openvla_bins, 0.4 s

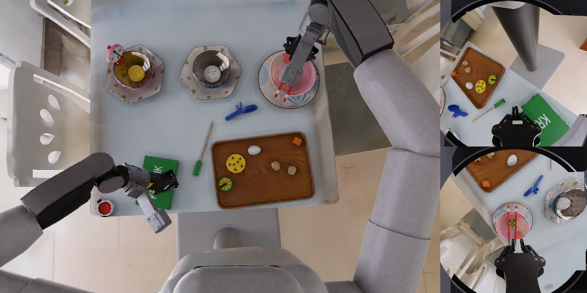R 210 -247 884, -1 16 99, -89 -45 6, 15. L -134 114 954, 49 19 85, -71 65 27, 0. Camera 1012, 0 -15 -99

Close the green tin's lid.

128 128 128 128 128 128 55 130 129 134 126 128 129 0
